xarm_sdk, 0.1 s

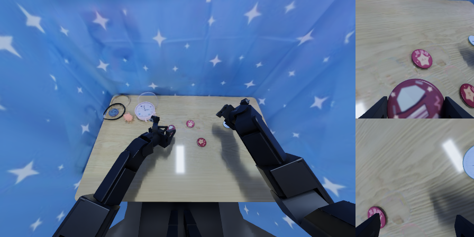R 512 -213 104, 44 19 -88, -52 -74 -42, 66. L 449 60 100, 63 -62 -46, -51 -78 36, 51. Base. Camera 218 27 613, 50 -1 -87, -1 -100 1
right.set_servo_cartesian([511.8, -212.6, 104.0, -154.4, -13.0, -41.4])
right.set_gripper_position(559)
left.set_servo_cartesian([449.4, 59.7, 99.9, 142.0, -54.5, -0.7])
left.set_gripper_position(430)
base.move(0.0, 0.0, 0.0)

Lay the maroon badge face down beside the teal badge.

right.set_servo_cartesian([506.4, -196.2, 120.3, -148.7, -7.3, -41.3])
right.set_gripper_position(568)
left.set_servo_cartesian([456.4, 48.0, 114.9, 128.6, -57.6, 8.4])
left.set_gripper_position(77)
base.move(-0.2, 0.0, 0.0)
